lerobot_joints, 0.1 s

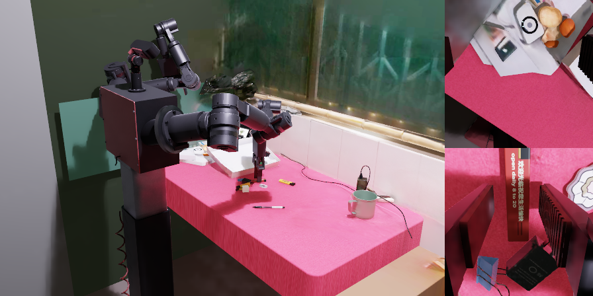R joints -22 90 68 -42 35 96 65, 520 -31 24, 0 1 -100, -39 -92 -1, 35. L joints -21 100 -131 -109 111 142 40, 377 467 358, 30 3 -95, 62 -76 17, 86. Camera -724 -1443 861, 55 76 -34, 81 -59 0
{"right_j1.pos": -22.2, "right_j2.pos": 90.0, "right_j3.pos": 67.6, "right_j4.pos": -42.2, "right_j5.pos": 34.9, "right_j6.pos": 95.9, "right_j7.pos": 64.9, "right_grip.pos": 41, "left_j1.pos": -20.6, "left_j2.pos": 100.3, "left_j3.pos": -131.0, "left_j4.pos": -108.7, "left_j5.pos": 111.4, "left_j6.pos": 141.6, "left_j7.pos": 40.2, "left_grip.pos": 100}

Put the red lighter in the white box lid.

{"right_j1.pos": -22.3, "right_j2.pos": 90.4, "right_j3.pos": 67.5, "right_j4.pos": -41.6, "right_j5.pos": 34.6, "right_j6.pos": 95.2, "right_j7.pos": 64.7, "right_grip.pos": 40, "left_j1.pos": -20.6, "left_j2.pos": 99.8, "left_j3.pos": -131.2, "left_j4.pos": -108.7, "left_j5.pos": 111.3, "left_j6.pos": 141.4, "left_j7.pos": 40.7, "left_grip.pos": 100}
